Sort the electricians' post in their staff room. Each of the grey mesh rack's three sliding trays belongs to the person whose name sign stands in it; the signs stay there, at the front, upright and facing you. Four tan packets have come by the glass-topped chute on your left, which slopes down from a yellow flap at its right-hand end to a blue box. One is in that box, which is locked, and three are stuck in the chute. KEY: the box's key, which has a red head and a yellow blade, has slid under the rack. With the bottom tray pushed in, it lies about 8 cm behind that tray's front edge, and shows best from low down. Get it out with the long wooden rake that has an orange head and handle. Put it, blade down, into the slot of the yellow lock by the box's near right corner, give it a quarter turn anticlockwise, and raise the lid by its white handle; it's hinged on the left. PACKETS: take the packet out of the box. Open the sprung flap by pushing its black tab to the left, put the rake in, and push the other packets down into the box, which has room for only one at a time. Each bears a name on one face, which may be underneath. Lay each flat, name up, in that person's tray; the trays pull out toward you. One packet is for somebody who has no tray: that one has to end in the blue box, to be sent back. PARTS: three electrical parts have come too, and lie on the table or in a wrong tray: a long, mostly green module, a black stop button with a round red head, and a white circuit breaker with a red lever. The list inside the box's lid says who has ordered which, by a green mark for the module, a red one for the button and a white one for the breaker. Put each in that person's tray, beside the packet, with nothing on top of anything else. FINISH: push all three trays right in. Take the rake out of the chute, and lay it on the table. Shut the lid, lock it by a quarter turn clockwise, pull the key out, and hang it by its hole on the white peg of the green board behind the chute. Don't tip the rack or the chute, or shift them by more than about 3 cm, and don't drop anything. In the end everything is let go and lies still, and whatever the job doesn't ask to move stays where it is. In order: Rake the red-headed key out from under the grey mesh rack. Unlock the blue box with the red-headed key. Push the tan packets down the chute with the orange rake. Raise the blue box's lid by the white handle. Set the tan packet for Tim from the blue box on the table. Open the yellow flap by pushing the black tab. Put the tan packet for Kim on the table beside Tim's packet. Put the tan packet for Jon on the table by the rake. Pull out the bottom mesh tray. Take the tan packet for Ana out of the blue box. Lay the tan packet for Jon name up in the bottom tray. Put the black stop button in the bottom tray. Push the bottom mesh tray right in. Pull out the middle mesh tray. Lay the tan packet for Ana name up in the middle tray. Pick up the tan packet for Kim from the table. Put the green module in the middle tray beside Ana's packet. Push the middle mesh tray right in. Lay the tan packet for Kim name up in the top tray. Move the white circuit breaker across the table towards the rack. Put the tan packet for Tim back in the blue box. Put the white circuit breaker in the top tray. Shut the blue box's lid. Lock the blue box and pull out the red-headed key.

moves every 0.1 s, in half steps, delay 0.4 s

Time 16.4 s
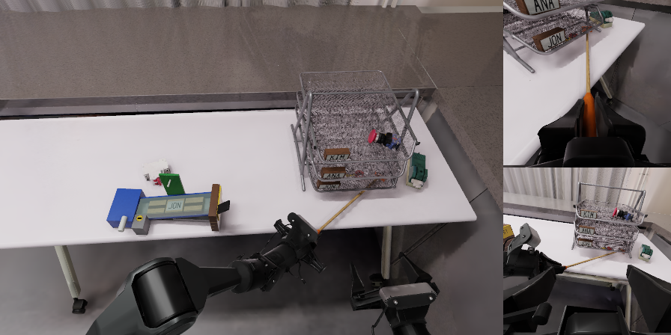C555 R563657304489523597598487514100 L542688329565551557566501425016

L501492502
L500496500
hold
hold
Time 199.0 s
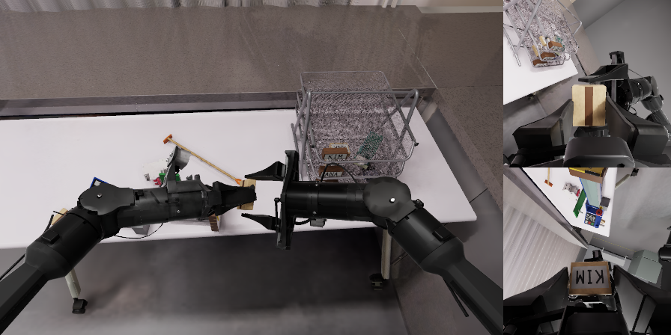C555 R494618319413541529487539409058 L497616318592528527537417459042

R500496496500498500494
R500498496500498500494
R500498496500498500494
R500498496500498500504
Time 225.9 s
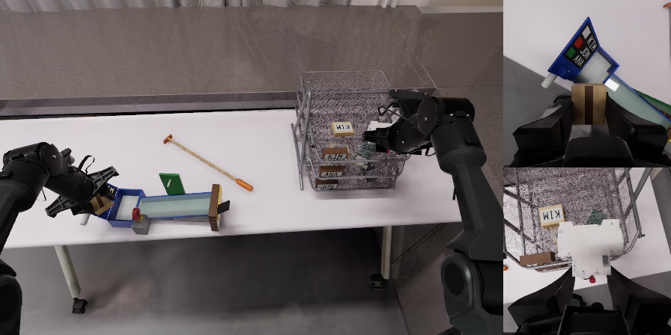C555 R580643365506590542599498490044 L409663341502599515570488570042

R491518563520500507490 L497552523497436518490
R490516557519502508490 L496546521499446517490
R489512551520502507490 L493534511498468513490
R487510545520500507490 L489526504497484511490
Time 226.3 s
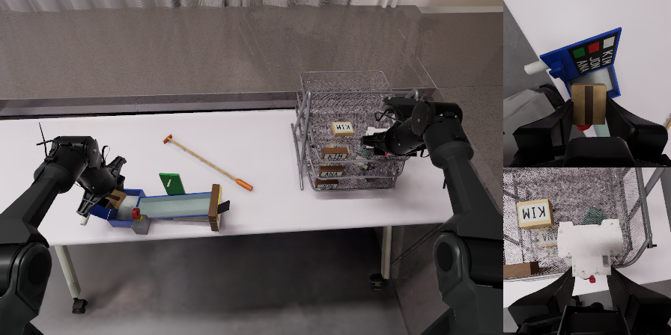C555 R583651370506591540600497492044 L412672347490599506527496596042

R488506538519500508490 L486518499495496508490
R487502536516500507490 L486516499495500508490
R486502532514500508490 L487516498495500508490
R488502530514502508490 L486516499495500508490
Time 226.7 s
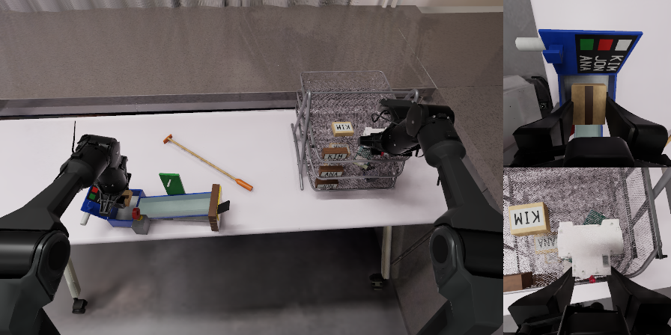C555 R583654373506590543600497492044 L413676350485599504504496600042

R488502530514500508516 L490512499497500507490
R488502530514500508516 L493508500
R488502530513502506511 L497502499
R490500527511502507500
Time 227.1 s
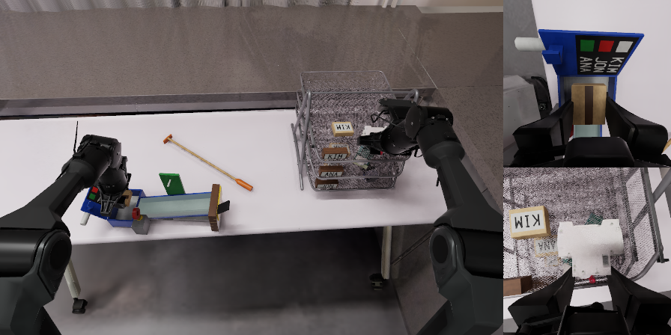C555 R583654374506590544600497492044 L412677350483598503504497600042

R493500520508502505500
R496498512507502503500
R497498507
R499496503
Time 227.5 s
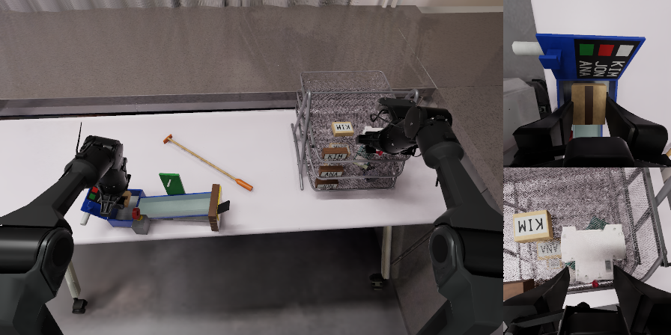C555 R582654376505588547600499492059 L411678350481598503504497600042

R498496501
R500496500
R500496500
hold
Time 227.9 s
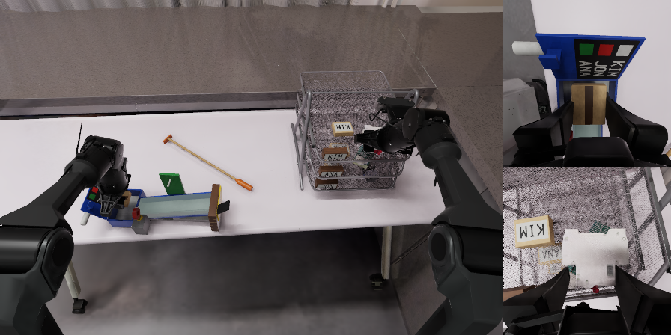C555 R582655377504587549600500491059 L411678350481598503504497600042

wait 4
R499462494 L499510498497500499490
R499428487504498500500 L499520498495500499490
R497402476 L500530496493500500490
R498392466506500499500 L500534496492500498490
R499412463 L499538498
R502434464 L499542498
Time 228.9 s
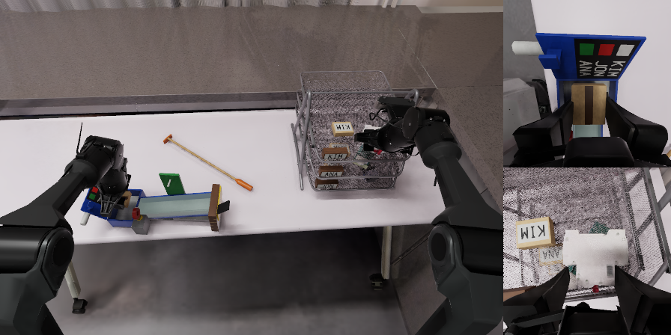C555 R581651377504587549600500491059 L411679350481598502504499600042

R503466475 L500542500
R505490485 L498540501
R507500491 L499532503
R507504496 L498526504
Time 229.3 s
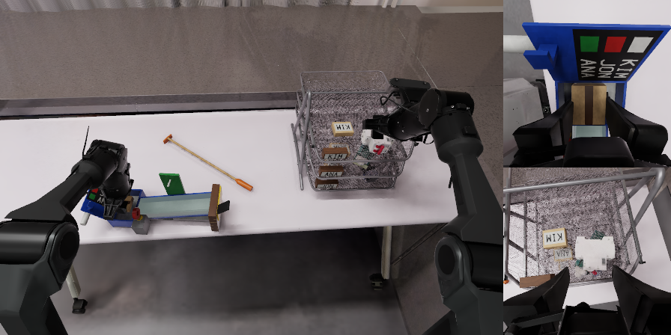C555 R580636373504585553600501492059 L411685349481598499504502600042

R507504496 L498514504
R507504496 L497506502
R507504496
R507504496
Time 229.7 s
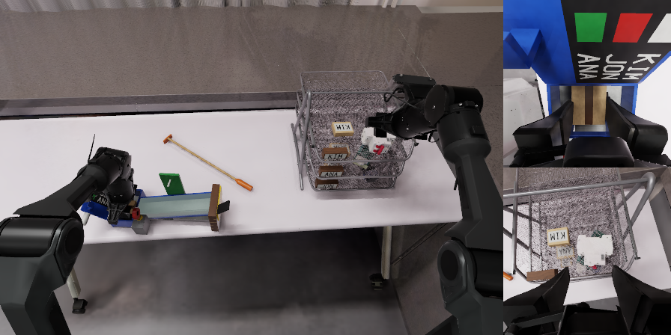C555 R580634372504585553600501492059 L412690350482598499504502600042

R507504496 L498500501503500501515
R504502495 L498500501503500501515
L498500501502500499510
hold
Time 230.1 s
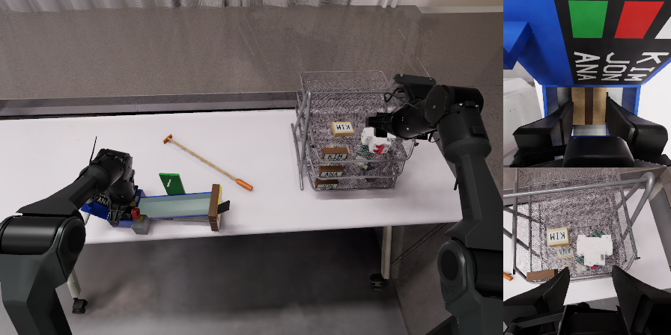C555 R580634372504585553600501492059 L411691350482598499504502600042

hold
hold
hold
hold
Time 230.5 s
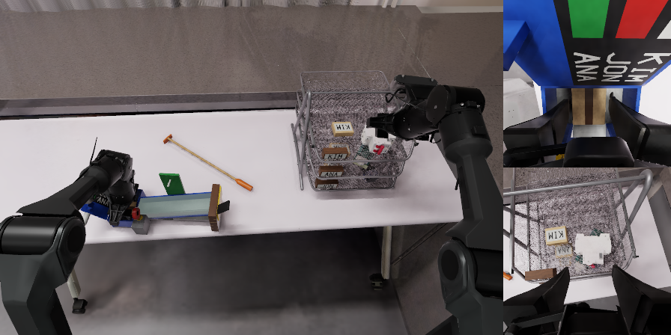C555 R581634371504585552600501491059 L411692350482598499504502600055

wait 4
L499476491498500501500
L499454482497500502500
L503422459498510497500
L509402441500520493500
L516398414503540486500
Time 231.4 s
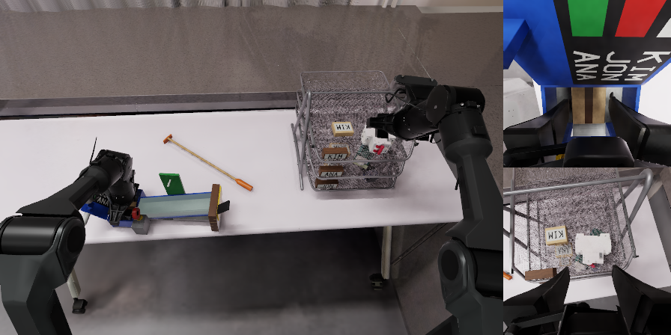C555 R581634371504585552600501491059 L412691350482598500505501600055

L521404394505552481500
L490420397505568485500
L458434411508578493500
L410464435501580506500
